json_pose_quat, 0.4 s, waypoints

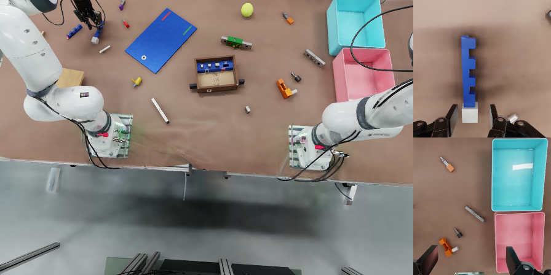R 529 -584 495, -4 0 -100, -4 -100 1, 85. L 551 669 60, -29 2 -96, -12 -99 2, 44. Camera -246 9 1035, 22 1 -98, 6 -100 0
{"right": {"position": [0.529, -0.584, 0.495], "rotation": [0.002, 1.000, -0.018, -0.020], "gripper": 0.085}, "left": {"position": [0.551, 0.669, 0.060], "rotation": [0.001, -0.987, 0.061, 0.148], "gripper": 0.044}}

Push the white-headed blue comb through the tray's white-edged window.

{"left": {"position": [0.556, 0.677, 0.061], "rotation": [0.007, -0.986, 0.075, 0.148]}}
